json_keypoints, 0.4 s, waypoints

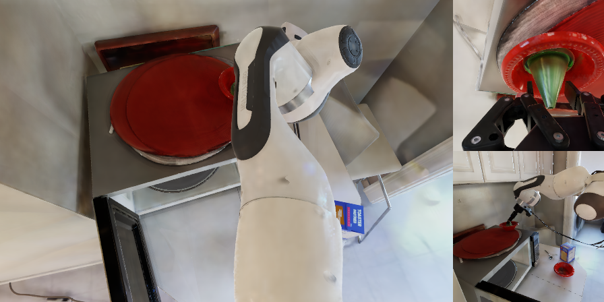R 841 41 387, 52 41 -75, -61 79 0, 48. Camera 344 131 923, 45 -3 -89, -7 -100 0
{"arm": {"points": [778.4, -7.7, 477.0, 862.2, 14.5, 387.4, 820.6, 68.0, 387.4]}}

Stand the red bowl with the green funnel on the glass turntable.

{"arm": {"points": [748.5, -31.0, 504.5, 833.7, -11.2, 415.6, 796.9, 45.6, 418.9]}}
